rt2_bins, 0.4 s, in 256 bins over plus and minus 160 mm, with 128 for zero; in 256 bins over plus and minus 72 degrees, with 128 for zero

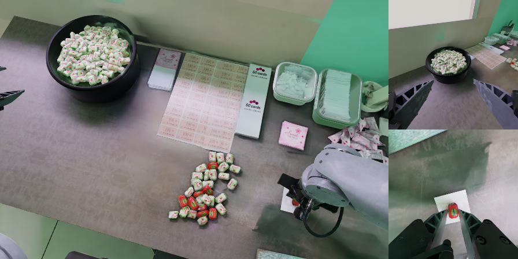R 311 -248 21, 0 0 -100, 26 97 0, 20. L 363 487 198, 70 -43 -57, -52 -85 0, 83. Camera 102 -29 846, 37 10 -92, 26 -97 0

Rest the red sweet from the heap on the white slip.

0 128 128 128 128 128 128 139 128 128 128 128 128 128 0
